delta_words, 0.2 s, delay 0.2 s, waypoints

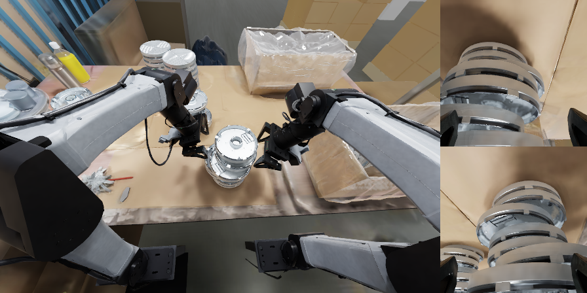R 141 404 240, -44 89 10, -22 0 -97, 97. L -40 408 271, 44 90 -2, 1 2 100, 97. Camera 548, 2 84 54, 100 -3 0

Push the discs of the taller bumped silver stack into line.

R down 4 near 4 tipnear 1 open 1 L near 2 cw 1 open 1
